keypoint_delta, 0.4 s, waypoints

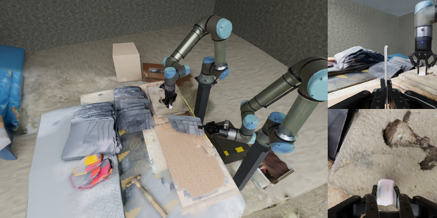R 42 987 1058, 0 100 0, 75 -1 66, 31. L 234 918 783, -94 5 33, 33 4 94, 5. Camera 1057, 0 70 72, 100 0 0

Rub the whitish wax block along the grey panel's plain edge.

R533416449523499520477500479 L500500500499500496502500504
